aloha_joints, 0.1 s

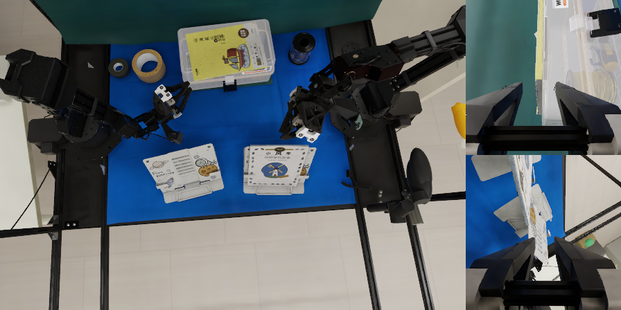R joints 13 -25 28 20 54 -161, -128 -148 271, -39 48 -79, -87 10 49, 19. L joints -14 11 64 129 81 -79, 78 114 148, 60 -80 0, 0 -1 -100, 34. Camera -318 -2 941, 21 -1 -98, -8 -100 0
[-0.238, 0.198, 1.111, 2.245, 1.405, -1.375, 0.56, 0.226, -0.439, 0.496, 0.351, 0.938, -2.817, 0.31]

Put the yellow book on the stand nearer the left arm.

[-0.212, 0.206, 1.095, 2.268, 1.396, -1.371, 0.57, 0.226, -0.439, 0.496, 0.351, 0.938, -2.817, 0.33]
